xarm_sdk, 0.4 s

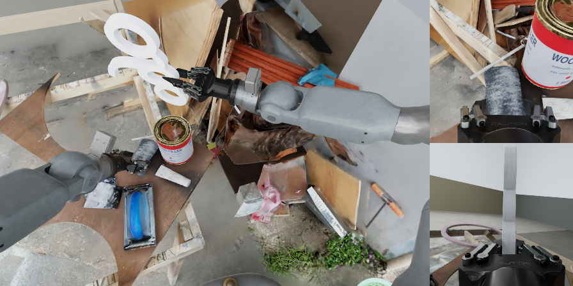R 637 93 270, 49 87 0, 86 -49 13, 20. L 547 229 11, 46 -34 -82, -60 -80 -1, 65. Camera 127 70 798, 48 -10 -87, -20 -98 0
right.set_servo_cartesian([637.3, 92.7, 269.6, 88.6, -82.4, 151.8])
right.set_gripper_position(172)
left.set_servo_cartesian([547.3, 229.3, 10.9, -179.3, -34.8, -37.6])
left.set_gripper_position(549)

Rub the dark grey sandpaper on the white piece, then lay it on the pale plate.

right.set_servo_cartesian([633.3, 108.9, 260.9, 91.0, -57.7, 151.5])
right.set_gripper_position(0)
left.set_servo_cartesian([516.8, 255.7, 74.3, -179.4, -38.3, -36.6])
left.set_gripper_position(209)
